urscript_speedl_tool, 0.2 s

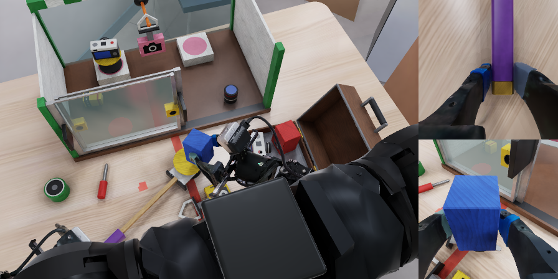R -18 679 350, -81 30 50, 54 6 84, 40. L -226 762 150, 39 80 45, 74 2 -67, 20. Camera 787, 0 88 48, 100 0 0

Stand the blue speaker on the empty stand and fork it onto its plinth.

speedl(in_tool([-0.002, -0.013, 0.044, 0.11, 0.27, -0.15]), a=5) # right
rq_move(177) # right
speedl(in_tool([0.000, 0.000, 0.000, 0.00, 0.00, 0.00]), a=5) # left
rq_move(236) # left
